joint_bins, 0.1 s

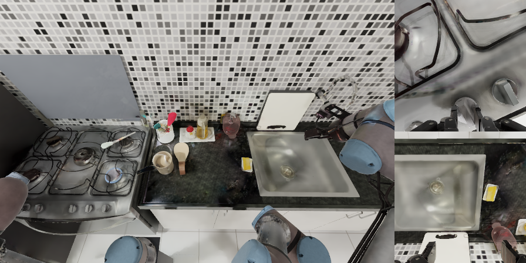R joints 45 -126 111 -95 -71 -41, 373 -397 451, 45 0 -89, 0 100 1, 87. L joints 157 -53 93 -135 -103 274, 205 984 57, 24 0 -97, -45 -89 -11, 25. Camera -49 71 1006, 63 1 -78, 1 -100 0

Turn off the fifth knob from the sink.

128 128 128 128 128 128 254 127 124 127 136 125 127 69
